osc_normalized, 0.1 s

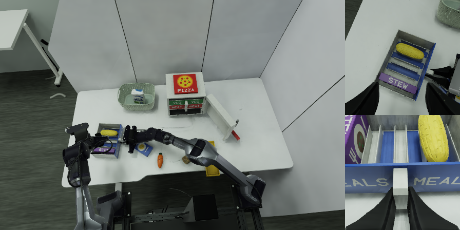R 312 296 27, 10 82 -56, 99 -12 0, 12. L 238 367 251, 56 14 -82, 24 -97 0, 51. Camera -99 32 1038, 48 -1 -88, -7 -100 -2

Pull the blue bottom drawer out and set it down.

[-0.004, 0.000, 0.000, 0.000, 0.000, 0.000, 0.36, 0.000, 0.000, 0.000, 0.000, 0.000, 0.000, 0.00]
